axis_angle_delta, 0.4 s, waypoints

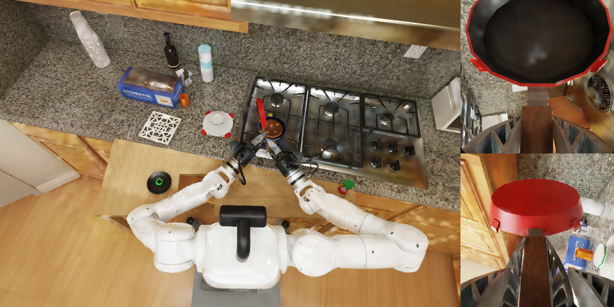R 430 -104 186, 79 60 15, 27 -12 -96, 50. L 463 -97 195, 68 -68 28, -27 12 96, 22. Camera -111 20 1102, 47 3 -88, 3 -100 -1

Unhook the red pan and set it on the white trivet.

right position: -0.9 -1.8 -1.1; rotation: -0.89 -0.12 -0.43 5.9; gripper: 5.0
left position: 0.5 4.9 -1.3; rotation: 0.98 0.02 0.19 9.4; gripper: 0.0
